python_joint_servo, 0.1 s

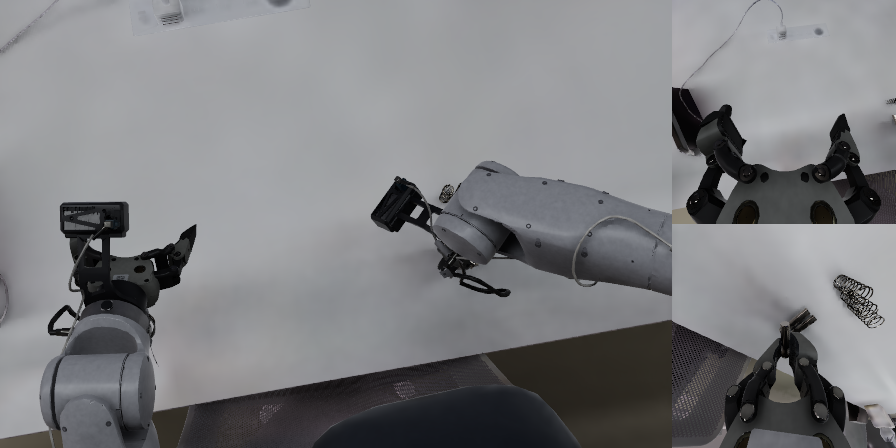R joints -6 -53 -17 -91 -9 14 66, 389 -168 56, 0 -1 -100, 71 -70 1, 10. L joints 89 -86 -93 -127 78 -6 -64, 456 236 228, 80 -13 -58, -15 -99 2, 121. Camera 185 42 1272, 22 -4 -97, -18 -98 0
right.servo_j([-0.099, -0.918, -0.300, -1.592, -0.155, 0.245, 1.150])
right.gripper.move(0.010)
left.servo_j([1.557, -1.493, -1.622, -2.215, 1.360, -0.111, -1.123])
left.gripper.move(0.121)

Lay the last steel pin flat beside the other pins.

right.servo_j([-0.122, -0.875, -0.272, -1.579, -0.107, 0.340, 1.130])
right.gripper.move(0.002)
